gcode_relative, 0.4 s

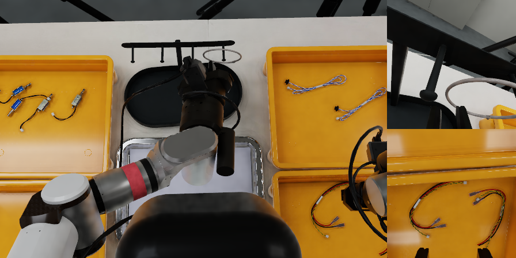R 220 -381 138, 2 -9 -100, -6 -99 9, 42. L 516 -51 143, 97 -2 -26, 10 -89 45, 13. Camera 139 -13 1095, 24 -1 -97, -2 -100 0

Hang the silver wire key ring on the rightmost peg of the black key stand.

T2 G91 G1 X-14.9 Y0.7 Z5.3 A0.0 B0.0 C0.0 S13.4
